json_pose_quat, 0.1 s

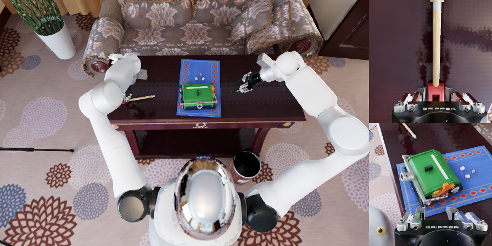R 577 -173 181, 17 55 -82, 96 -29 0, 42. L 582 418 12, -8 28 -96, -97 -25 0, 38. Camera -84 43 1054, 46 2 -89, 6 -100 1
{"right": {"position": [0.577, -0.173, 0.181], "rotation": [0.179, -0.766, -0.568, -0.243], "gripper": 0.042}, "left": {"position": [0.582, 0.418, 0.012], "rotation": [0.091, -0.783, 0.604, 0.118], "gripper": 0.038}}

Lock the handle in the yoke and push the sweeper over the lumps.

{"right": {"rotation": [0.178, -0.765, -0.568, -0.244]}, "left": {"position": [0.580, 0.419, 0.013], "rotation": [0.041, -0.790, 0.609, 0.055], "gripper": 0.039}}
